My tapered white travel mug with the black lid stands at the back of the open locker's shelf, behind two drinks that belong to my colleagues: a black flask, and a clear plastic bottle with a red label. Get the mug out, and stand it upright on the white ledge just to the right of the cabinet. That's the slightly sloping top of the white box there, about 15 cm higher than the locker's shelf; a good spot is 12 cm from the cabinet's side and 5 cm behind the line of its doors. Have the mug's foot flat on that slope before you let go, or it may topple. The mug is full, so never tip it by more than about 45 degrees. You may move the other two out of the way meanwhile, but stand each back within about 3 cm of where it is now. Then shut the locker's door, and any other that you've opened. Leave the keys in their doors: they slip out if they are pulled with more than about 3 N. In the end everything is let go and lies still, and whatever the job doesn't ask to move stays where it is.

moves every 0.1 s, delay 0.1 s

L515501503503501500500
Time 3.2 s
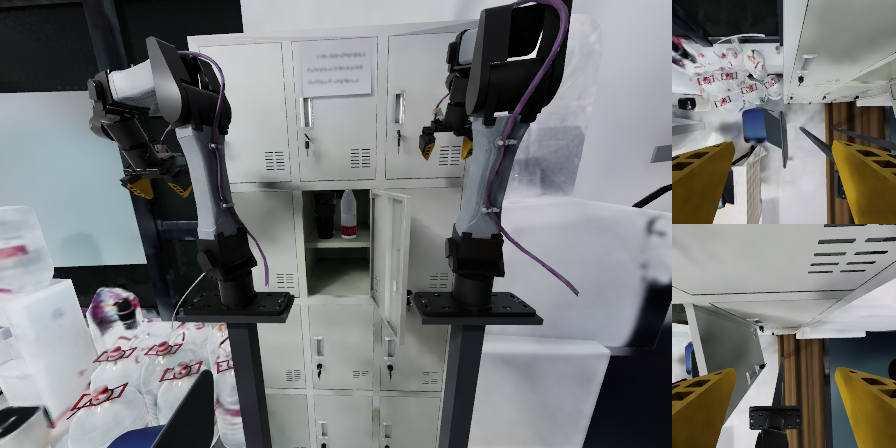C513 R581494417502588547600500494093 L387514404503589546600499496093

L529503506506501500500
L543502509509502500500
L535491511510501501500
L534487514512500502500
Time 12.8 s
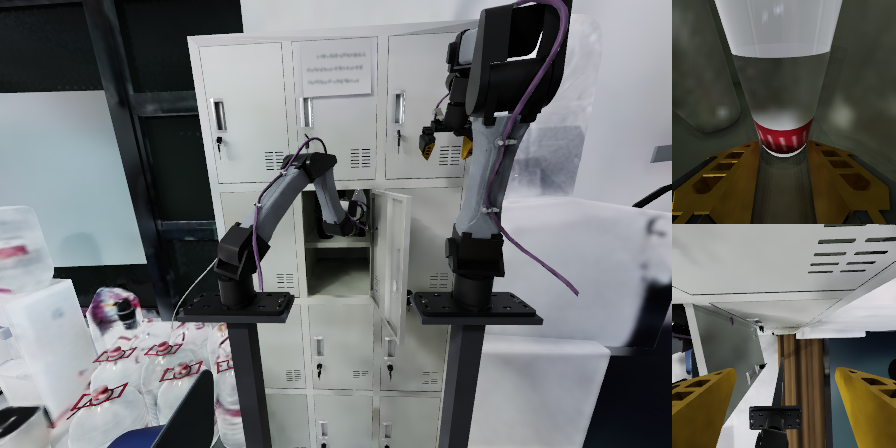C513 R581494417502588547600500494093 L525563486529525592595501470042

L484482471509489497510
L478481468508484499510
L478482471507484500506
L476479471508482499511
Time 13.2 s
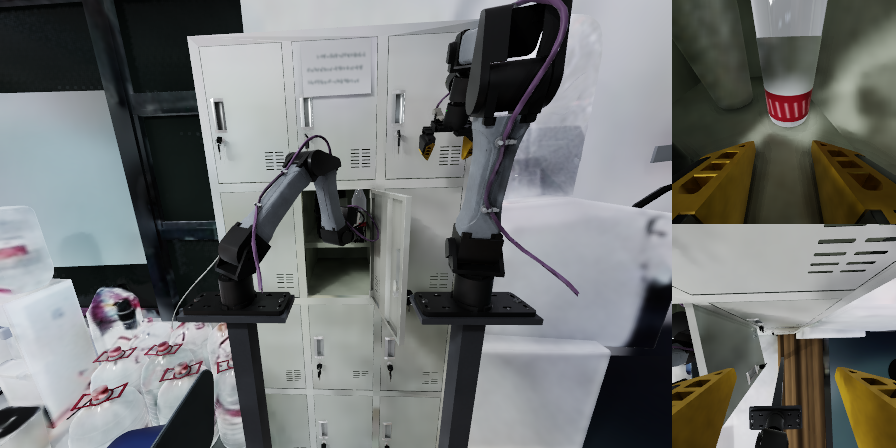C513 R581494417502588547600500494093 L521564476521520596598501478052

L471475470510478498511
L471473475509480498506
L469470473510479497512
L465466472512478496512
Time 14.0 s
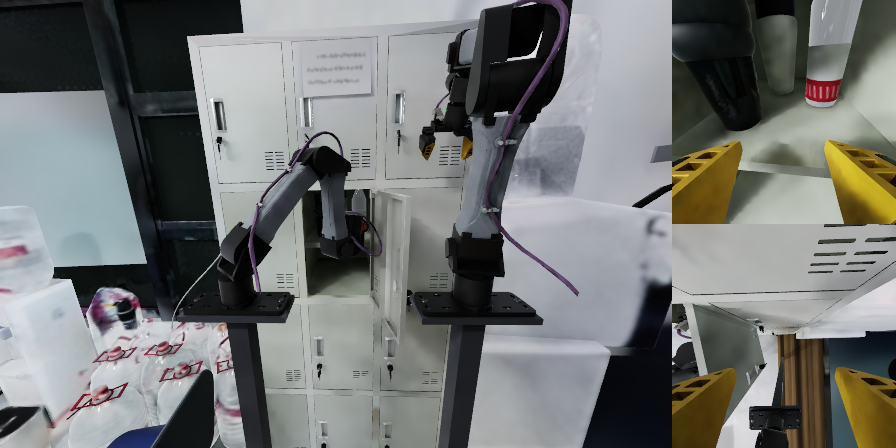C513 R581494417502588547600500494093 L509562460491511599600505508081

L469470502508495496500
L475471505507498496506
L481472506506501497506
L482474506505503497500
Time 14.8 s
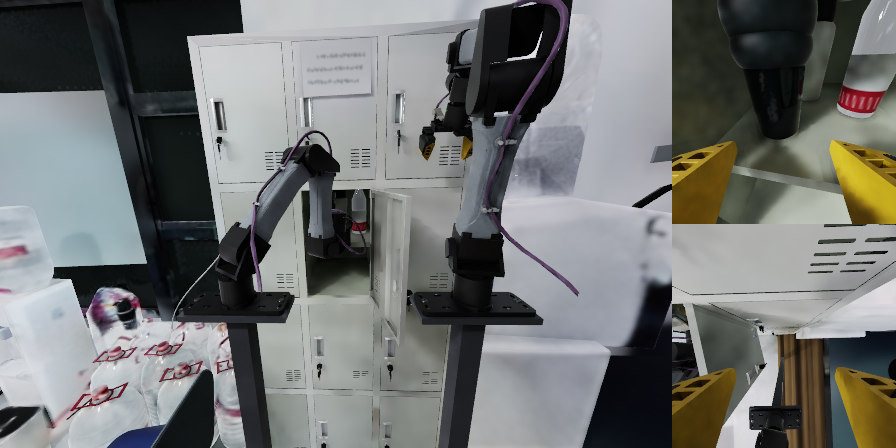C513 R581494417502588547600500494093 L495561462486509599599503514089

L492477504504504498500
L492478503504504498500
L495478502504504498500
L497479501504504498500
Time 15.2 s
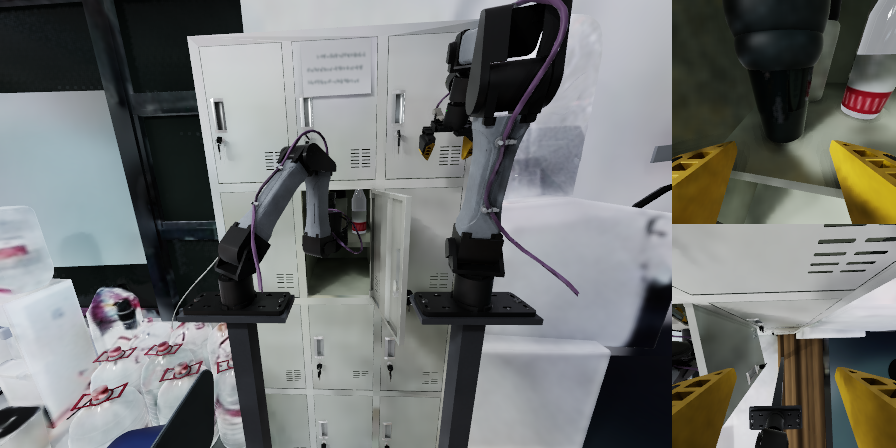C513 R581494417502588547600500494093 L493560463487510599599502512089

L499479500504503498500
L499479500504502498500
L498479500504502498500
L498479500504502498500
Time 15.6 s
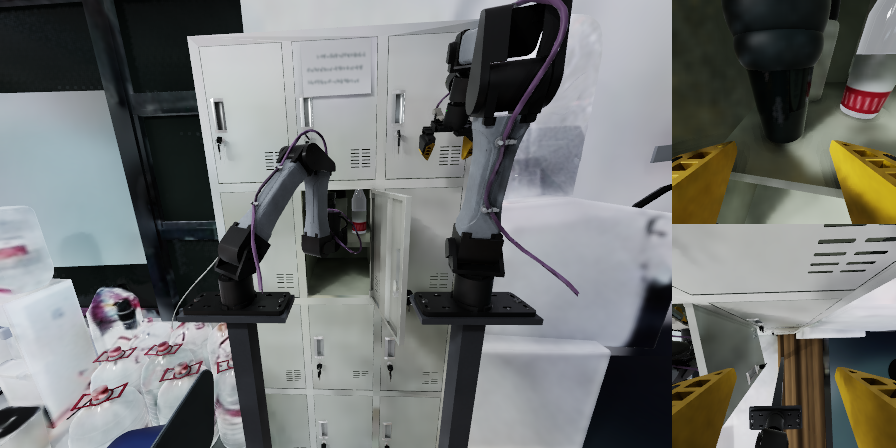C513 R581494417502588547600500494093 L493560463489510599599502511089

L498481500504502498500
L499488501503501499500
L500496500
hold
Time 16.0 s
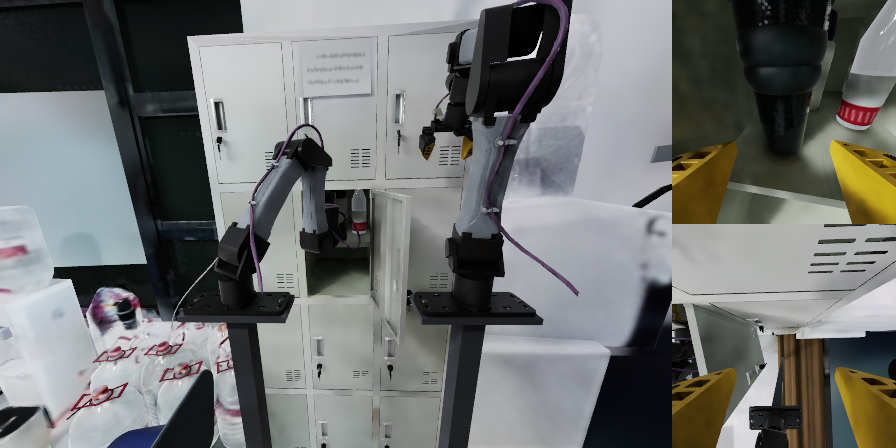C513 R581494417502588547600500494093 L492555463490507599600500510089

hold
hold
hold
hold
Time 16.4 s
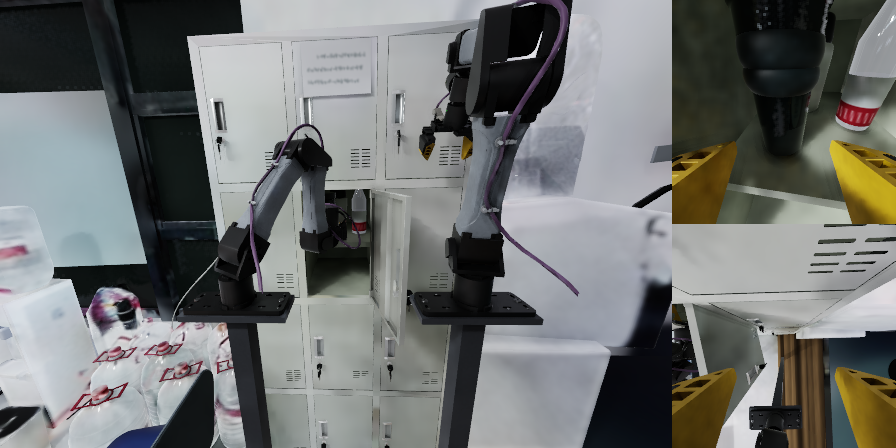C513 R581494417502588547600500494093 L492554463491506599600500510089

L499502499
L498502509501502500500
L496502519502504500500
L497502529502504500500
L500504534502503500500
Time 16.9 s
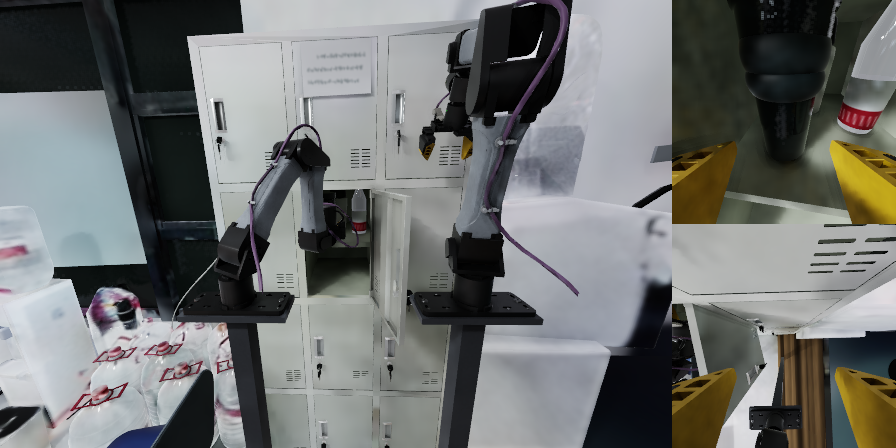C513 R581494417502588547600500494093 L491553466491504600600499509089

L505509532500503501500
L505515529497503502500
L504519523495503503500
L503522518494502504500
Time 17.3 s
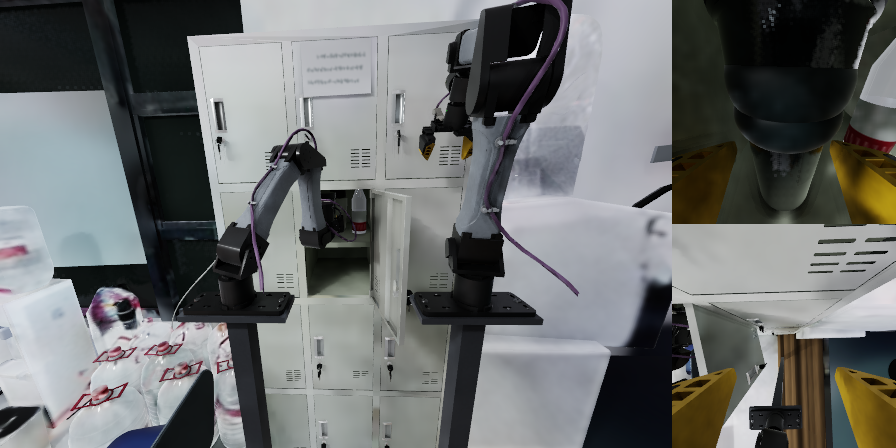C513 R581494417502588547600500494093 L490549476493498600600496507089

L504524510493502504500
L504524506493502504500
L503523504493501503500
L503521504494501503500
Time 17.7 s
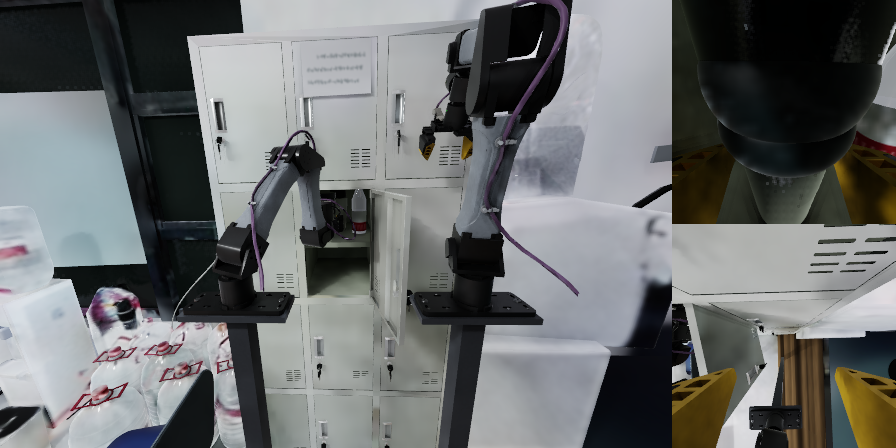C513 R581494417502588547600500494093 L490550479494499600600497506089

L502520504494500502500
L502519504495500502500
L501517503495500502474
L501512501497500501474
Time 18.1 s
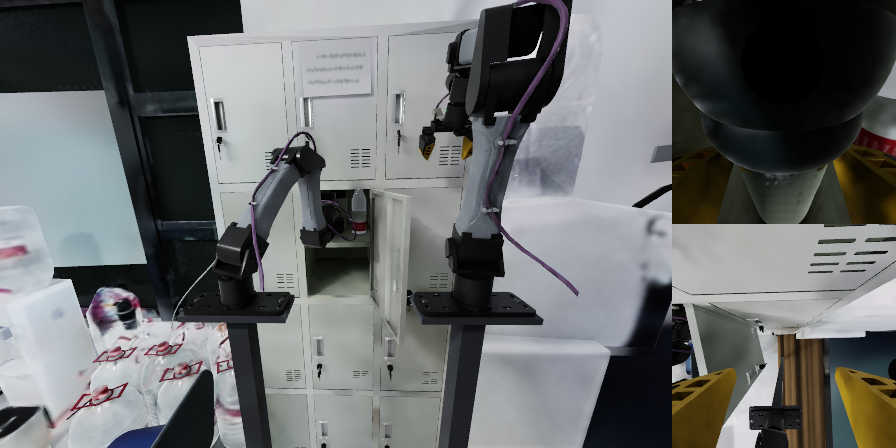C513 R581494417502588547600500494093 L491553479494502600600499506083

L500505500499500500486
L500504500499500500490
L500504500499500500490
L500504500499500500490
L500498498
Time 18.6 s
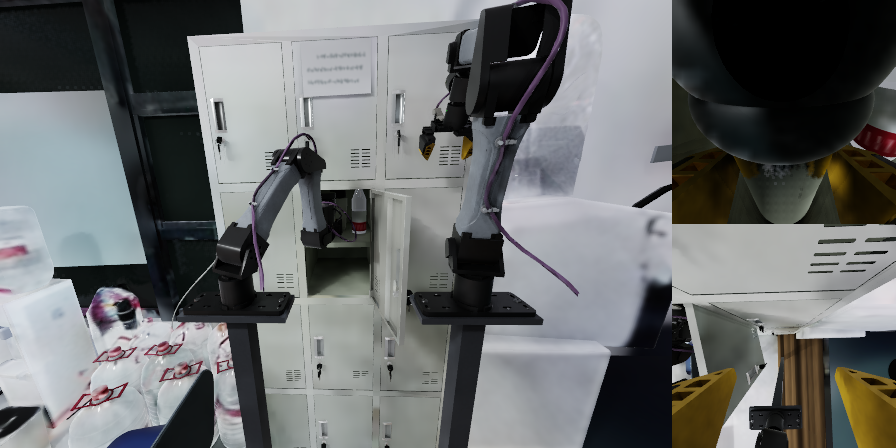C513 R581494417502588547600500494093 L491554480494503600600499506074

L500491496
L509489495499505500490
L518486493499510501490
L533486491499517501490
L543487490500522501490
L552487489500526500490
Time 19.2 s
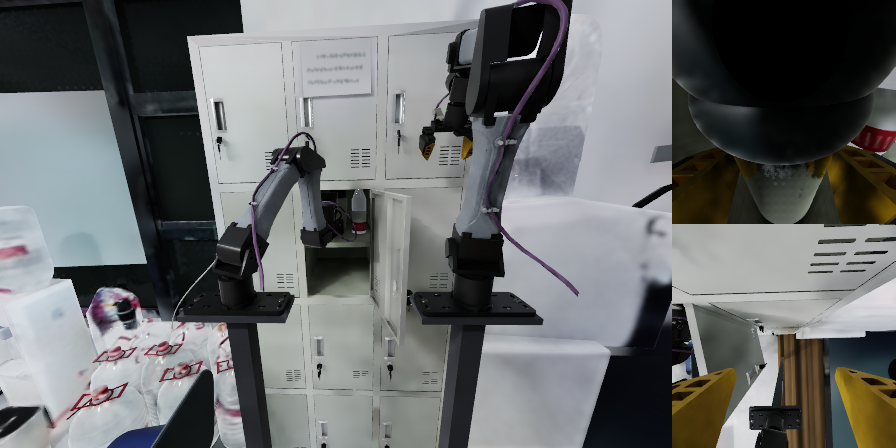C513 R581494417502588547600500494093 L494554480501504600600500499074

L559487488501529500490
L562487487501531500490
L563487488501531500490
L561488487502530500490
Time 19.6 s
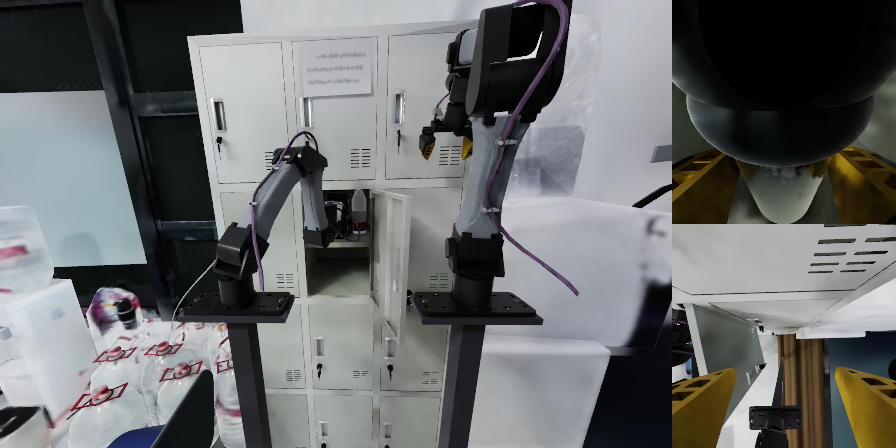C513 R581494417502588547600500494093 L507554478524505597597499476074

L559488487502529500490
L545493488503522500490
L531498490503516499490
L519502492503509499490
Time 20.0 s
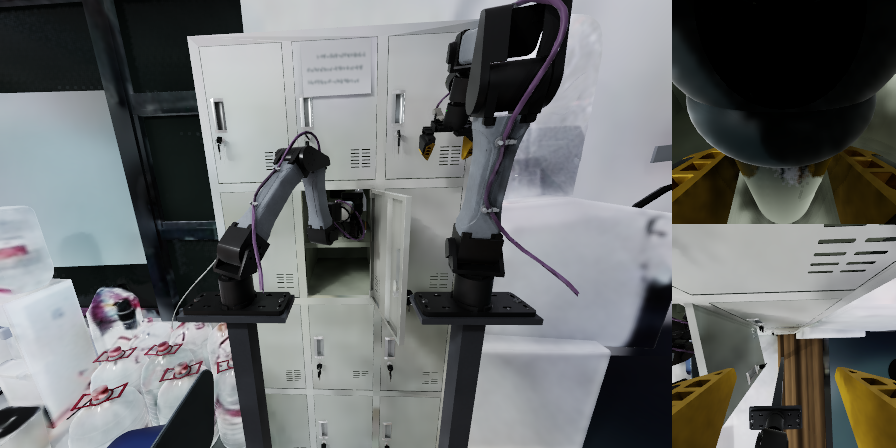C513 R581494417502588547600500494093 L520554476546506588589499454074

L513506493503506499490
L510506493502505500490
L509505493501504500490
L507506493499503501490
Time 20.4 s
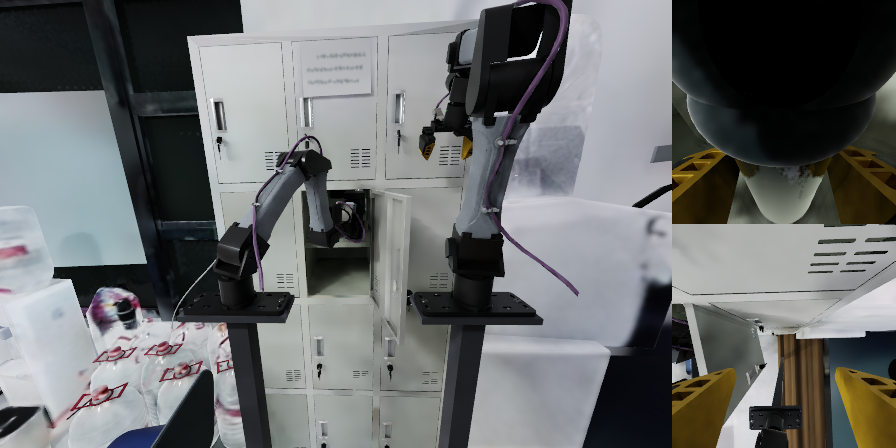C513 R581494417502588547600500494093 L522554476550502587587499450074

L507506493499503501490
L507506493499503501514
L507506494499503501513
L506505494499502501509
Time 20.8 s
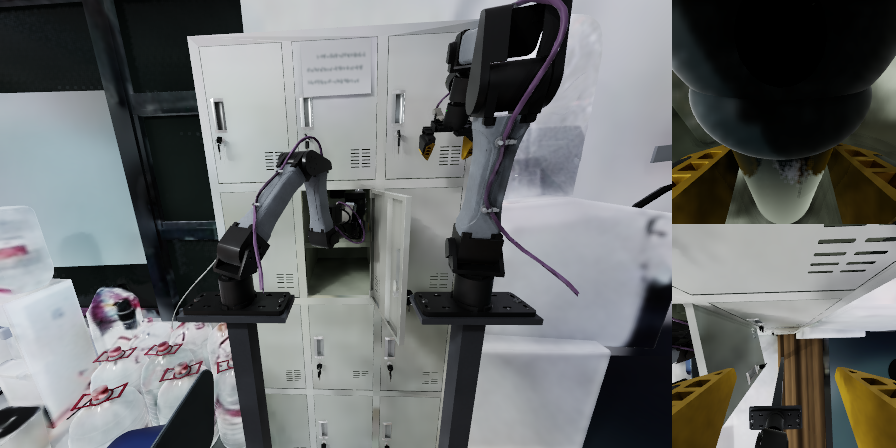C513 R581494417502588547600500494093 L523555475551503586586499449081

L504497496
L501491499
L500491499
L493491490
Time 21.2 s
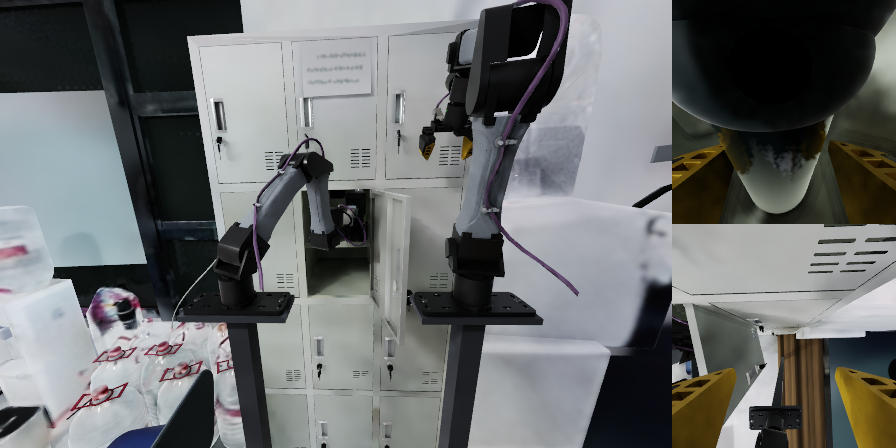C513 R581494417502588547600500494093 L524558474553506585585499447085

L487491480
L483486474504500499500
L483473475507500496500
L488470486507499495500
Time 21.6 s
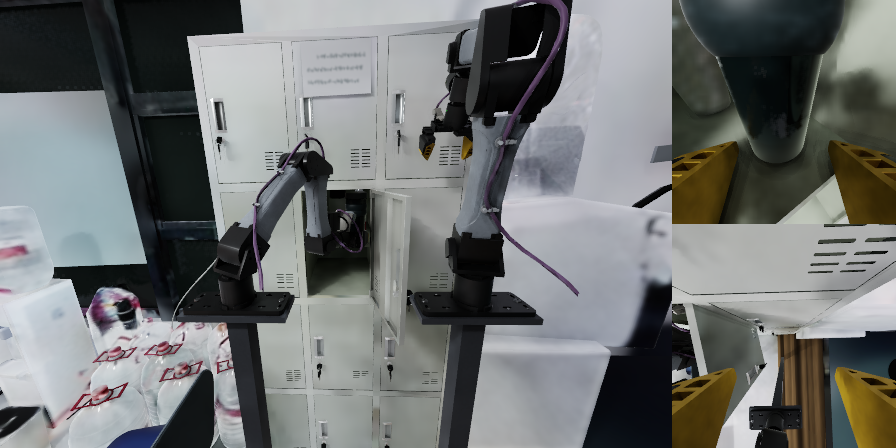C513 R581494417502588547600500494093 L520563466553511584585500447085

L494470496507499495500
L484469507507498495493
L469468511506497495493
L466468511506497495500
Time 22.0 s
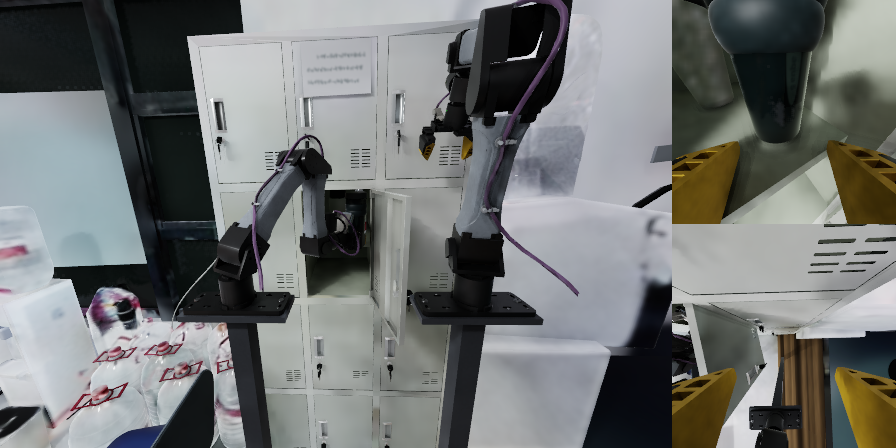C513 R581494417502588547600500494093 L517563462553513584584500446081

L459467516507495495493
L460468517507495496493
L468470514507496496500
L471471524508492496500
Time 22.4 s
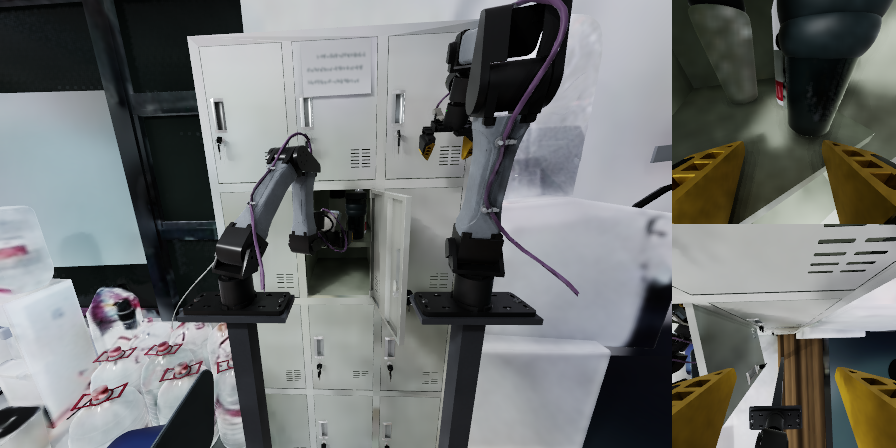C513 R581494417502588547600500494093 L503561466548513587588499452072

L475472532509489495500
L482473530509490495500
L482477539508486496500
L482487544504482497500
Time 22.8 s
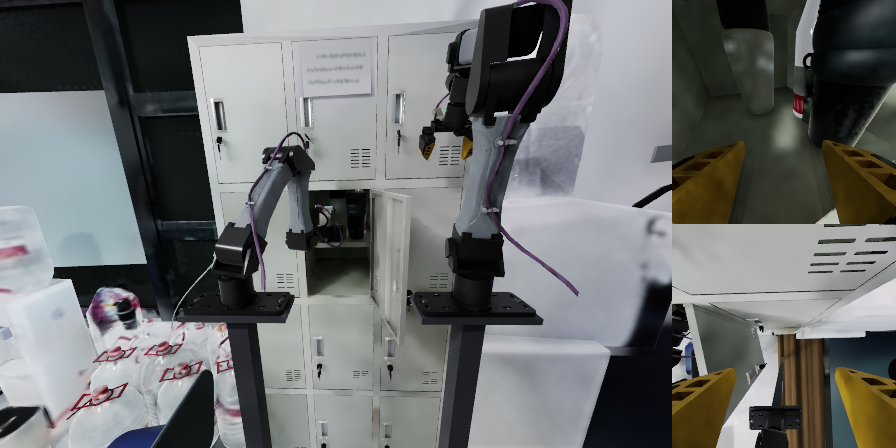C513 R581494417502588547600500494093 L501557472544507589590500455072

L483494538502483498500
L487503536499486499510
L490509532497489499510
L493508534497490499506
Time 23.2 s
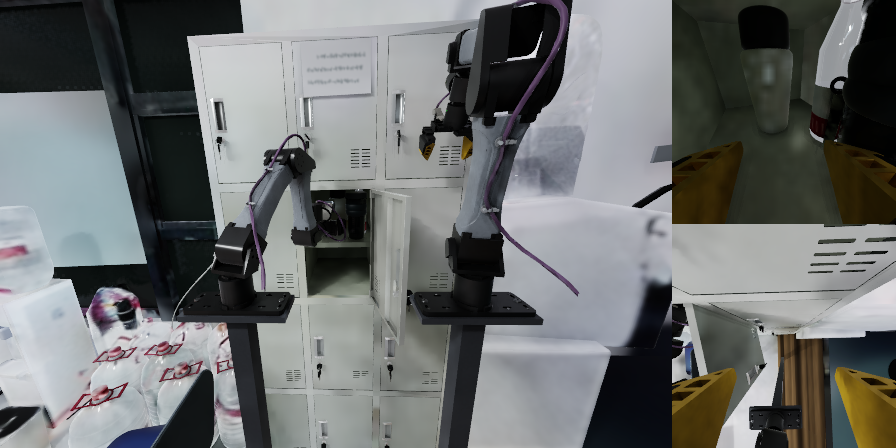C513 R581494417502588547600500494093 L500553484535502594594501465082

L492506526497491499500
L493505522497492499508
L494506520498493499508
L495505520498494499500
